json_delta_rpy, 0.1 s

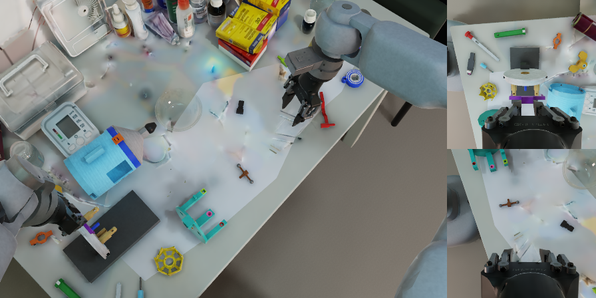R 454 -404 123, 1 28 -96, 98 -20 -4, 48. L 487 102 246, 2 -17 -98, 99 12 0, 22. Camera 126 24 1280, 28 -21 -94, -59 -81 0

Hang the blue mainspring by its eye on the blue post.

{"right": {"position": {"x": -0.2, "y": -9.7, "z": -0.7}, "rotation": {"roll": -0.4, "pitch": 0.2, "yaw": -0.4}, "grip": 0.54}, "left": {"grip": 0.00}}
